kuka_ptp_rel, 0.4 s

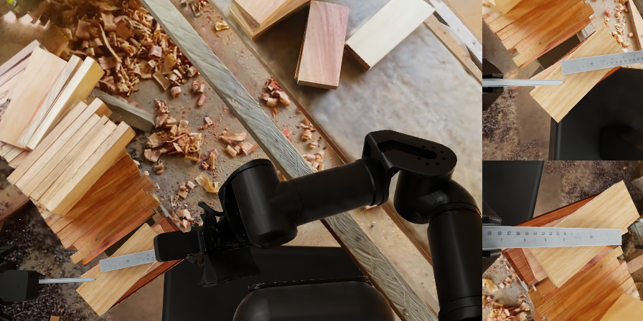R joints 125 -169 -91 -114 -69 68 -14, 203 151 -79, -4 47 -88, 100 8 0, 24. L joints -45 119 -87 -120 13 -16 -51, 170 448 -9, -3 -34 -94, -100 9 0, 8. Camera 169 54 991, 19 -2 -98, -11 -99 0

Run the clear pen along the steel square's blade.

R: PTP_REL {A1 -0.26, A2 -0.14, A3 -1.40, A4 -0.68, A5 -1.78, A6 1.42, A7 -1.02}
R: GRIP(0.0)
L: PTP_REL {A1 -0.10, A2 1.24, A3 0.13, A4 0.03, A5 0.25, A6 -1.22, A7 -0.49}
L: GRIP(0.0)
